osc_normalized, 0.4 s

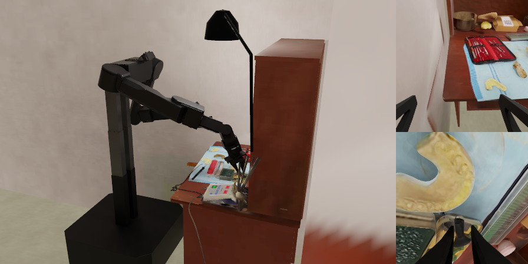R 654 -116 22, 35 5 -94, 78 54 32, 21. L 333 241 124, 93 3 -35, 2 -100 -2, 99. Camera 1010 -1656 804, -33 88 -34, 93 35 0

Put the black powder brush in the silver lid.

[-0.002, 0.001, -0.005, 0.009, -0.011, -0.003, 1.00, 0.000, 0.000, 0.000, 0.000, 0.000, 0.000, -0.99]
